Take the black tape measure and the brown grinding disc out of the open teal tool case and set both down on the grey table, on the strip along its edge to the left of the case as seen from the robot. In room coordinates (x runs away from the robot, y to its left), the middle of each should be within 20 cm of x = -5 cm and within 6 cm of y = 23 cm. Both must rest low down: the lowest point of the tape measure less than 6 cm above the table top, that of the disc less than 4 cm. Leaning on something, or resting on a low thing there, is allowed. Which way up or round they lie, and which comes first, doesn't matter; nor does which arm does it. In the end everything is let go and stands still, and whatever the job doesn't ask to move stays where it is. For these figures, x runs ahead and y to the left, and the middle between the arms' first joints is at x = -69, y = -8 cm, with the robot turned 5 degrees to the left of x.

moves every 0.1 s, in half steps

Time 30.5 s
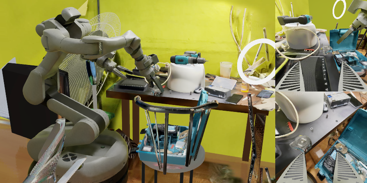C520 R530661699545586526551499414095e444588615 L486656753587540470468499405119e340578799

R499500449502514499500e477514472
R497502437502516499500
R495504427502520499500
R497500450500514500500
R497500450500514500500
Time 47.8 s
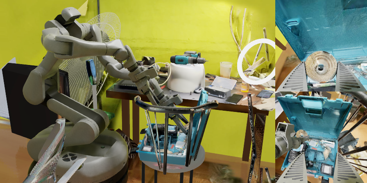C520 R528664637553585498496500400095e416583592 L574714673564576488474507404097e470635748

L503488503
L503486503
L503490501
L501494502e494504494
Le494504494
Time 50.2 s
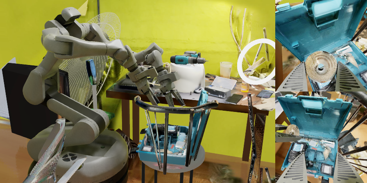C520 R528664638553585498496500400095e416583592 L560681675541584465436499423097e485617770

L522390603512510515500e566322578
L540396617514494516500e544332550
L550426605513480512500
L545450590512472510500
L532476578513468512500e508382499
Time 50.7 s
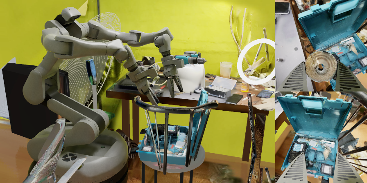C520 R528664638553585498496500400095e416583592 L561669697526594478442497419097e495584778

L546466575512466509500
L550460567507466508500
L538474565510468509500
L529480539506480504500
L525492521504488501500
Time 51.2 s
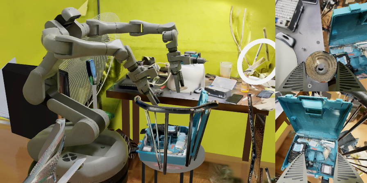C520 R528664638553585498496500400095e416583592 L568666711521597490463499407097e496566772

L510518522504488505500e499482475
L506524523504490505500e499480475
L513508508
L508512499
L503520503
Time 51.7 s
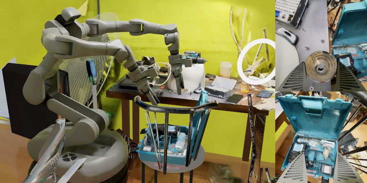C520 R528664638553585498496500400095e416583592 L569671714519598493468499405097e496565768

L501520502e499488490
L501516502e497482486
L506494494
L504496494
L502506499
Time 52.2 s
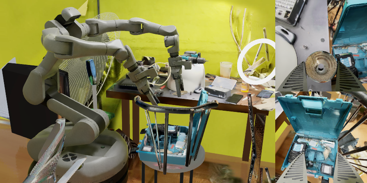C520 R528664638553585498496500400095e416583592 L569674714519598493468499405097e496563767

L503512501e497486486
L501514504e496484484
L509492495
L504492494
hold
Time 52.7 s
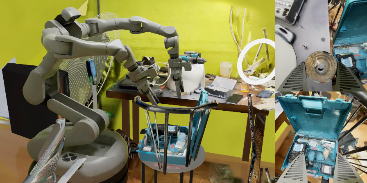C520 R528664638553585498496500400095e416583592 L569676715519598493468499405097e495562765

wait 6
L501502504
L502506506
L501506504500500500514
L501504504502500499513
L501504504502500499508
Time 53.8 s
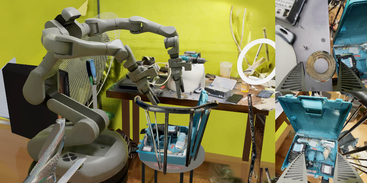C520 R528664638553585498496500400095e416583592 L569676715520598493468500405108e495561765

L499504504
L499504503
L499504504
L501478504
L501454504
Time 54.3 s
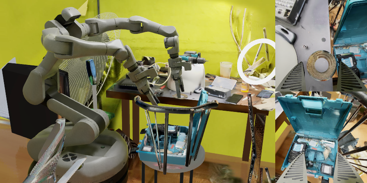C520 R528664638553585498496500400095e416583592 L569675715520598494468500405108e495561765

L493432498496500495500
L484422497494500489500e479440561
L471414496491500482500e467432592
L469400490487500477500
L478434493491500486500
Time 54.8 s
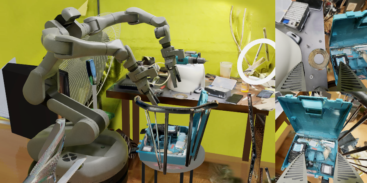C520 R528664638553585498496500400095e416583592 L563657714530595489467499405108e489549782

L494474502496498495500
L500494500
hold
hold
hold
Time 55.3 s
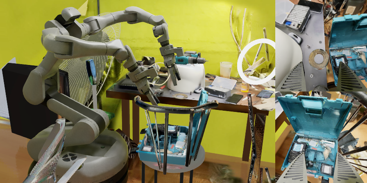C520 R528664638553585498496500400095e416583592 L562655714532594488468499405108e488548785

hold
hold
hold
hold
hold
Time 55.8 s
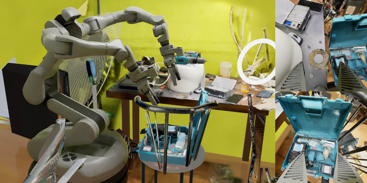C520 R528664638553585498496500400095e416583592 L562655714532594488468499405108e488548785

hold
hold
hold
hold
hold
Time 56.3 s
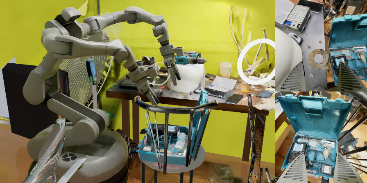C520 R528664638553585498496500400095e416583592 L562655714532594488468499405108e488548785

done
